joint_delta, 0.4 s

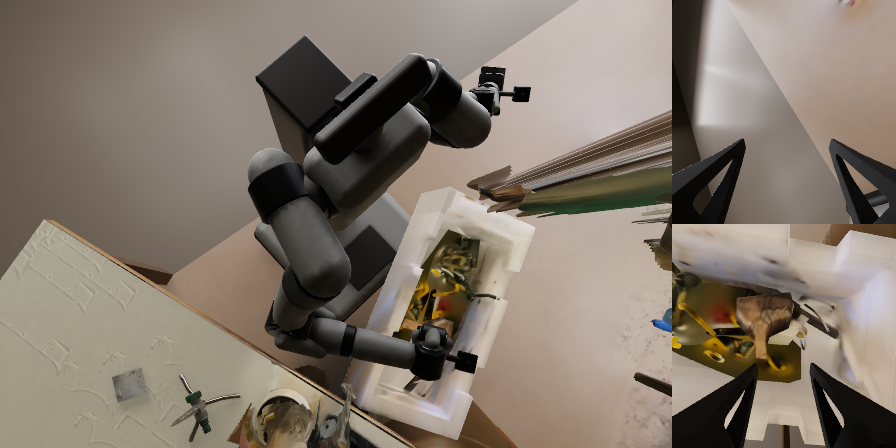R joints -3 28 -29 -114 41 85 19, 415 -108 -73, 14 9 -99, 53 -85 0, 57. L joints 39 8 55 -93 -5 39 -2, 37 588 -209, -8 63 -77, 61 -58 -54, 89. Torso joints 607. Base. Camera 198 -208 1134, -13 12 -98, 68 73 0

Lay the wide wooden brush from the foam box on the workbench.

R576404483560362494479495 L500500500500500500500499 B500500500
